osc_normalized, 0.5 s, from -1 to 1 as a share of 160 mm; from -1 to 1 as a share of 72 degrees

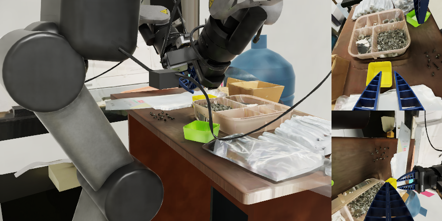R 214 -24 95, 11 73 -67, 10 66 74, 0. L 306 86 57, 0 -77 -64, -98 11 -13, 26. Camera -297 -723 267, 51 82 -26, 85 -53 0

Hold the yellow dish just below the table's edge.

[0.001, -0.002, -0.001, 0.000, 0.000, 0.000, 1.00, -0.015, -0.088, -0.192, 0.000, 0.000, 0.000, 0.50]
